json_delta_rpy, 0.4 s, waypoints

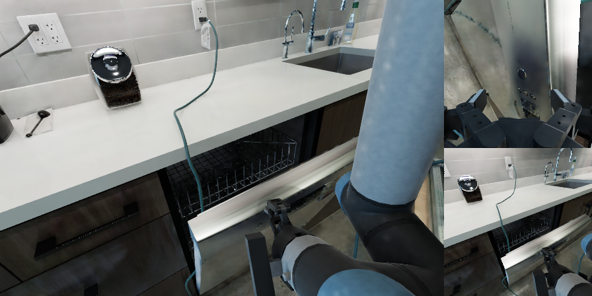R 342 171 -120, 55 -55 -63, 44 -45 78, 85. Camera 236 441 285, 53 -65 -55, -81 -59 -9

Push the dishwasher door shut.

{"arm": {"position": {"x": -4.8, "y": 1.3, "z": -20.7}, "rotation": {"roll": 1.9, "pitch": 2.3, "yaw": 2.6}}}
